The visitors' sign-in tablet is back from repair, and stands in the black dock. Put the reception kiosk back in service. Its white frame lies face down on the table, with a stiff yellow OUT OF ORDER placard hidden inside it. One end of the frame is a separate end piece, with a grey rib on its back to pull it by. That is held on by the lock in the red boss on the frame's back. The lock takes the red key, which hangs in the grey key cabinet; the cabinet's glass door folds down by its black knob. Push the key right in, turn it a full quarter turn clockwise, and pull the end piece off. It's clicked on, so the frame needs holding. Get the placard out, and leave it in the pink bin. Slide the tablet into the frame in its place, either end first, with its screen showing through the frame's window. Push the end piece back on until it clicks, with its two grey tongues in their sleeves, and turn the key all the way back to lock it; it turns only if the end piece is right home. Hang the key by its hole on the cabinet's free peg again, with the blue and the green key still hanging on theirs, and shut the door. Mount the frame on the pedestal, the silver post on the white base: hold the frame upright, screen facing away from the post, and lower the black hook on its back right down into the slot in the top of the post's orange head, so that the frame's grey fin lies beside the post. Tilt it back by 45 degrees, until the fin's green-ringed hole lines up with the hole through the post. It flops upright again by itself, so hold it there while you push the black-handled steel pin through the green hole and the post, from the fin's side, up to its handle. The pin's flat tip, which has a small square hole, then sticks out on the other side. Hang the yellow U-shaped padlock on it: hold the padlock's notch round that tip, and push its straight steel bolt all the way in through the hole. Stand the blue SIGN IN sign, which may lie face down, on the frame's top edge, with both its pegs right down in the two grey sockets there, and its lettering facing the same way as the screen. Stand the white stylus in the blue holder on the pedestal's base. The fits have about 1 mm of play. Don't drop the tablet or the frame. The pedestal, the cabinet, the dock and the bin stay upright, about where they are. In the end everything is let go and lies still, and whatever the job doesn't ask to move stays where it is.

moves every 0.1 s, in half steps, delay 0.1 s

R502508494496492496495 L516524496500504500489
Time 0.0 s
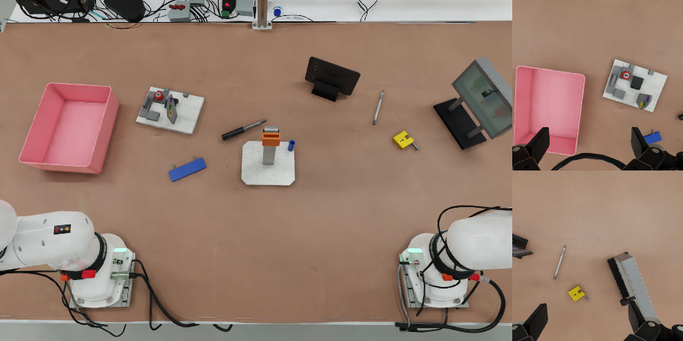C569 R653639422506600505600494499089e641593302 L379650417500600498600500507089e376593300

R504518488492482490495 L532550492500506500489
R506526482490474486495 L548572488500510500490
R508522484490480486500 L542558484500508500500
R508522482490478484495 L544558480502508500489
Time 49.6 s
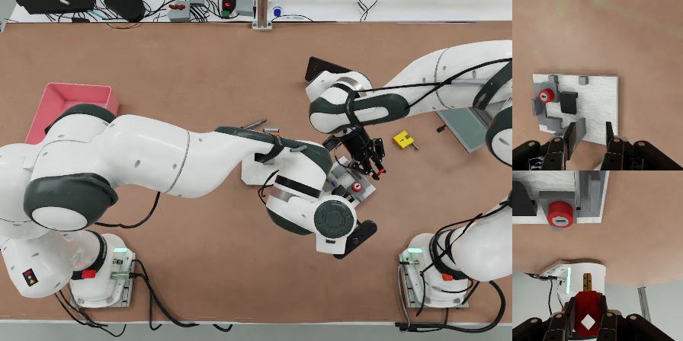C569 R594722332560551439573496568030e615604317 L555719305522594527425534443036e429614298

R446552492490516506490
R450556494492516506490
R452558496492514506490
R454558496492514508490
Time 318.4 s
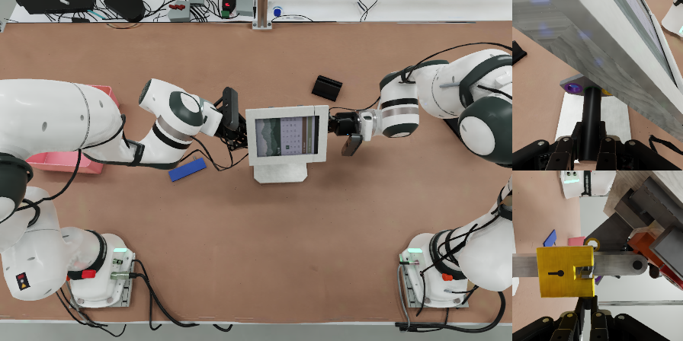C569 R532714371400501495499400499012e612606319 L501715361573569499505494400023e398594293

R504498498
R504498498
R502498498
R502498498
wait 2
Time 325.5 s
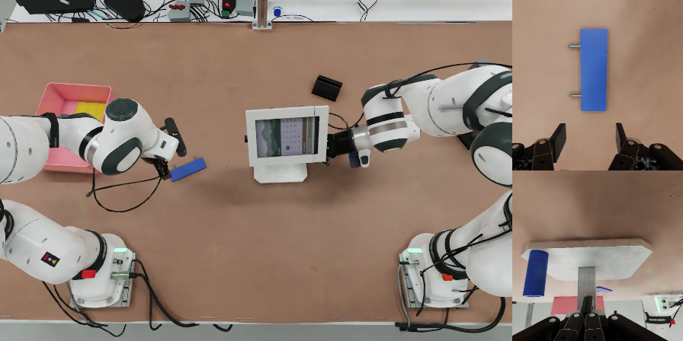C569 R537740361413550498503500400001e609602308 L424738345499600499544500410059e378590275

R470506502504504500500
R470508502
R476510502
R482512504
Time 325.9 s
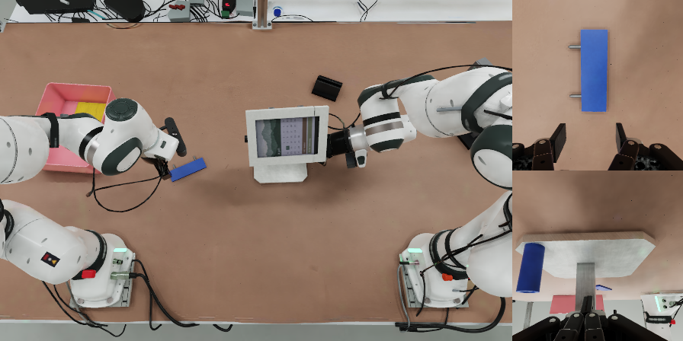C569 R534739360413550498503501400001e609602308 L424738345500600500544500410059e378590275

R486512504
R490512506502506498500
R490512506
R490512506
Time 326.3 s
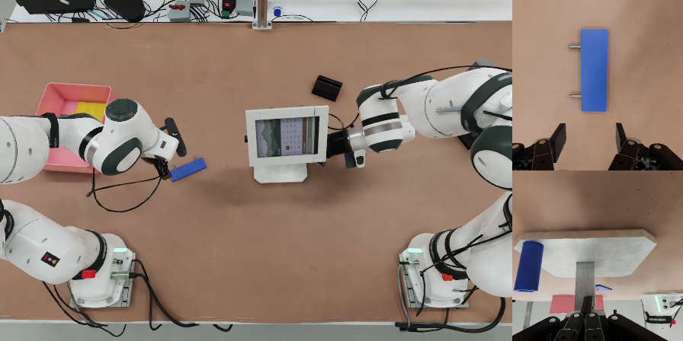C569 R534739361413550498502501400001e609602307 L424738345500600500544500410059e378590275

R490512502
R492510500
R496508502
R500504502
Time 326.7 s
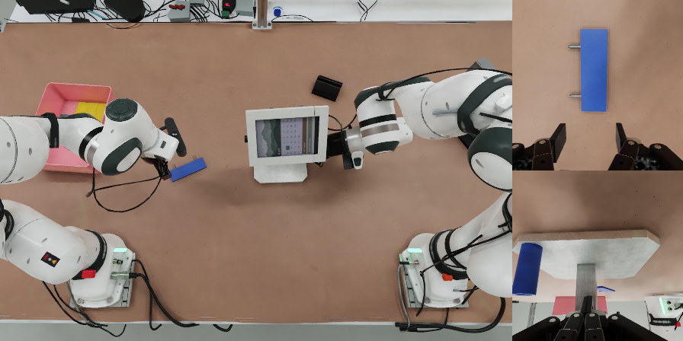C569 R533741361414550500501501400001e608602307 L424738345500600500544500410059e378590275

hold
R502496502
R502496502
R502496502
R502496500
R502496500
R502496500
R502496500
R502496500
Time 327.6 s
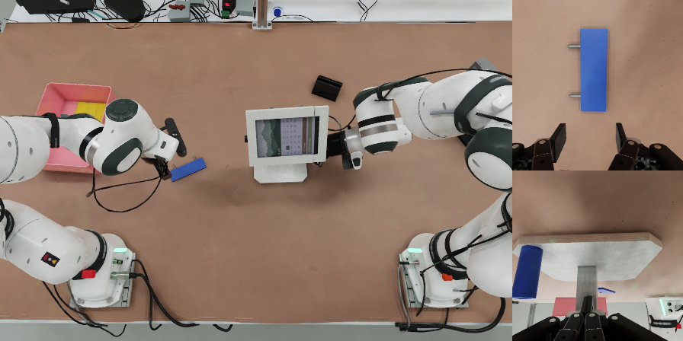C569 R533741361414550501500502400001e607603308 L424739345499600499544500410059e378590277

R502496500
R502496500
R502496500
R502496500
R502496500
R502496500
R502496500
R494496498 L504528502
R488496498 L504558504502502500500
R486496498 L504568502
R478496496 L498588498
R470496496 L494598498
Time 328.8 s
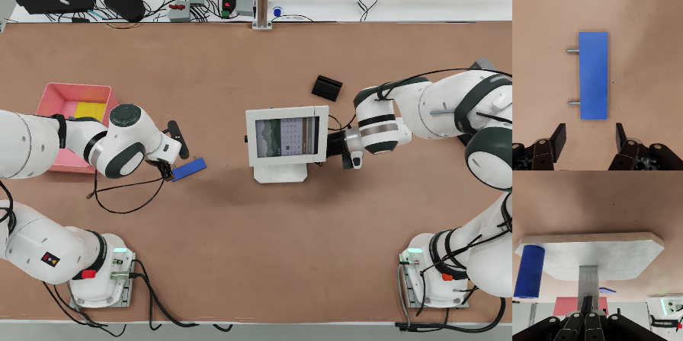C569 R532741362414550501500502400001e607603308 L426744346500600501543501410059e381590282

R474498494 L492574502
R472500494 L492558504
R470502494500502500500 L494540508
R464504492 L494524512
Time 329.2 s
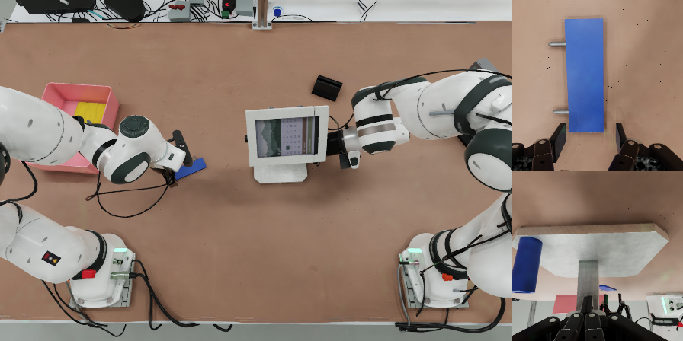C569 R530740362413549501500502400001e607603307 L426755344500600500543500410059e388593295

R460506488 L492516512
R458508486 L488510512
R458508486 L486508510
R450506484 L486506510
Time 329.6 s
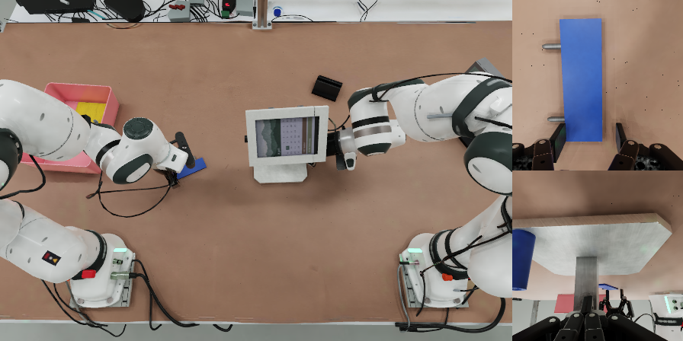C569 R527740361413550503498503400001e606603307 L427758345500600500543500410059e390594299

R440504482 L486504510
R432502480 L486502510
R428500478498494502500 L488500510
R428500476498494502500 L488500510
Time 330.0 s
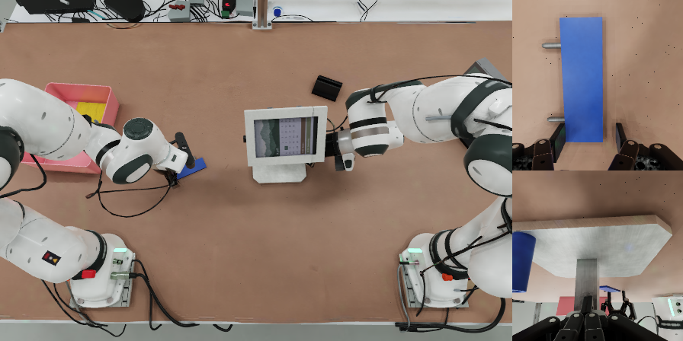C569 R526740361414551504497503400001e605603306 L427759345500600500543500410059e390594300

R428502476498494502500 L488500510
R430502476496494504500 L488500508
R430502476496494504500 L490500506
R434504478496494504500 L494500502
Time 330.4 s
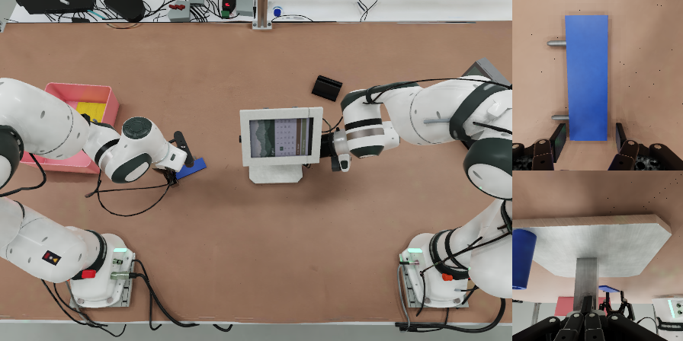C569 R523740360414551505497504400001e605603305 L425759346499600500544500410059e390594300

R438504478496494504500 L498500500
R442506480496494504500
R446506482496494504500
R448506482496494504500
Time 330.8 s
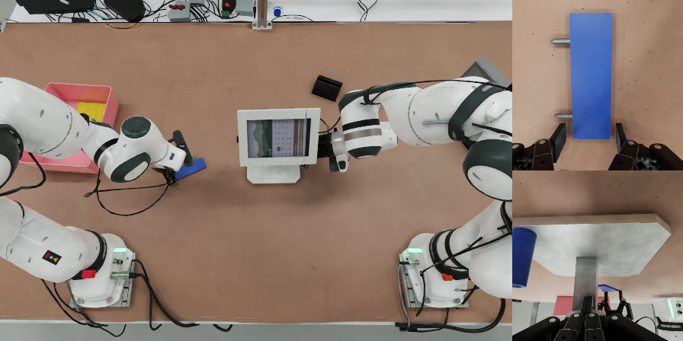C569 R521740360414551504497504400001e604603305 L425759346499600500544500410059e389594300

R448506482496494504500
R450506482496494504500
R450506482496494504500
R450506482496494504500
R450506482496494504500
R450506482496494504500
R442506480496494504500
R436506478496494504500
R434506478496494504500
R430508476496494504500
R428508476496494504500
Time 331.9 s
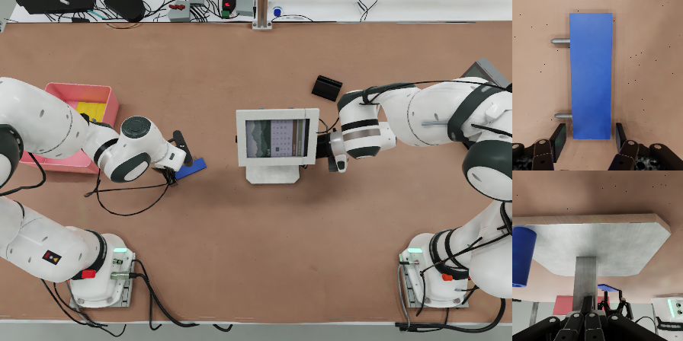C569 R520740359414551504497504400001e604603305 L425759346499600500544500410059e389594300

R428508476494494504500
R434508478494494504500
R440510480494496504500
R446510480494496502500
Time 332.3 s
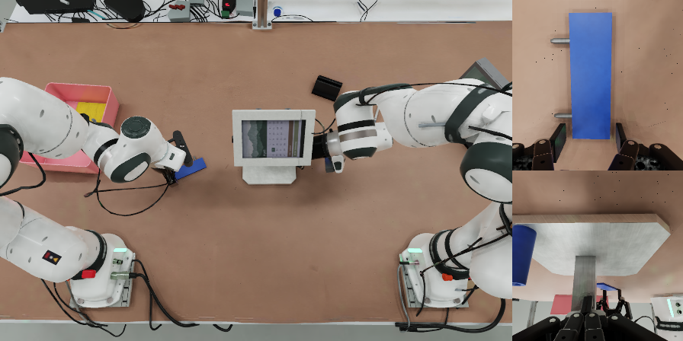C569 R517739359414551504498504400001e603603305 L425759346499600500544500410059e389594300

R448510482494496502500
R450510482494496502500
R450510482494496502500
R450510482494496502500
R450510482494496502500
R480506486494496502500
R508500490496498502500
R536496494
R566492498
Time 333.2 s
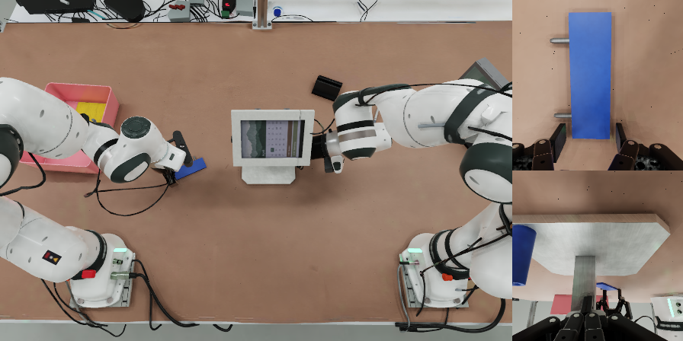C569 R518740359414551504498504400001e603603305 L425759346499600500544500410059e389594300

R588486500498498502500
R600476500
R600470500504492496500
R596468500508486492500
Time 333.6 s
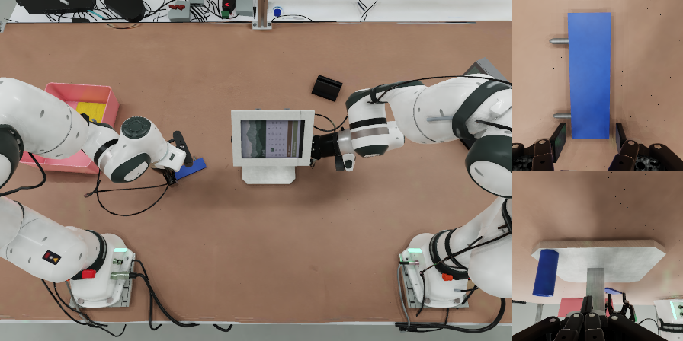C569 R529741362415552506496504400001e607602306 L425759346499600500543500410059e389594300

R590472506512478482514
R586478514516472474505
R584482522520468466508
R582484526520468464500
